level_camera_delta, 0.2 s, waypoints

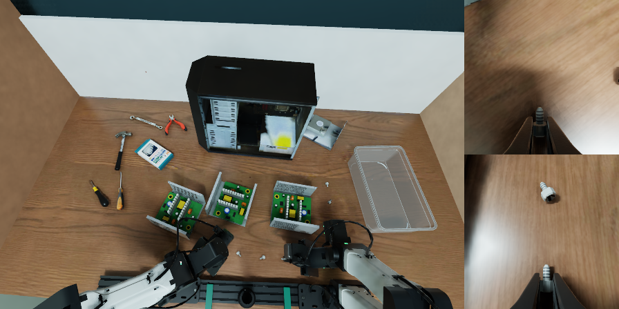R 179 856 93, -72 69 5, 6 0 100, 10. L -51 855 124, 32 87 39, 77 0 -64, 10. Camera 870, 0 87 50, 100 0 0

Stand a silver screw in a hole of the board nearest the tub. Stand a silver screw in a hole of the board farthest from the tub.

R502492507504499497495 L506485504501499496494
